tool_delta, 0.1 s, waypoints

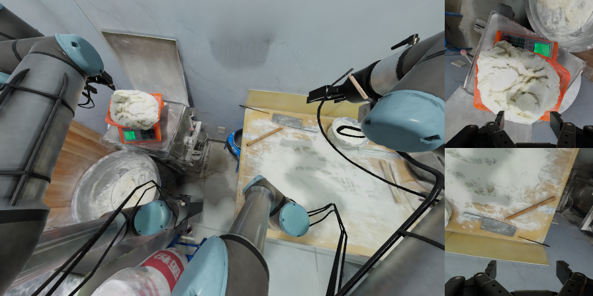R 332 328 315, 0 87 50, -100 1 -1, 88. L -514 390 445, -9 94 33, -97 0 -26, 70. Camera 770, -1 92 39, 100 1 0

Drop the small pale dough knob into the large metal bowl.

L500502554500499500500
